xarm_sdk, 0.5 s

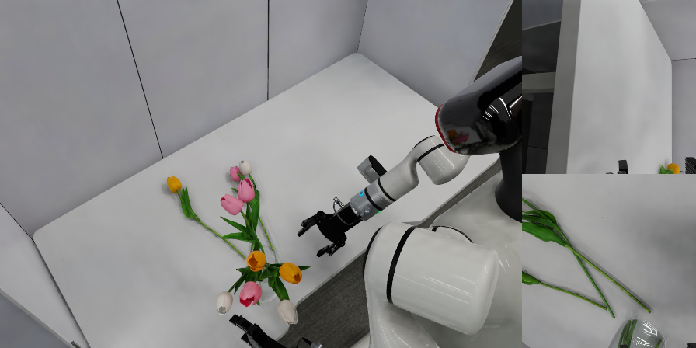R 256 83 118, 27 61 -75, -85 -21 -48, 60. L 204 321 72, 87 19 -46, 45 10 89, 60. Camera -53 465 1021, 47 -36 -80, -61 -79 0
right.set_servo_cartesian([256.2, 82.6, 117.7, -147.5, 27.6, -59.9])
right.set_gripper_position(836)
left.set_servo_cartesian([203.9, 321.4, 71.8, 117.1, -0.1, 102.5])
left.set_gripper_position(841)

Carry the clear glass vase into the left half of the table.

right.set_servo_cartesian([254.9, 83.7, 118.5, -147.6, 27.8, -59.9])
right.set_gripper_position(847)
left.set_servo_cartesian([203.2, 321.2, 72.3, 117.1, -0.1, 102.5])
left.set_gripper_position(849)
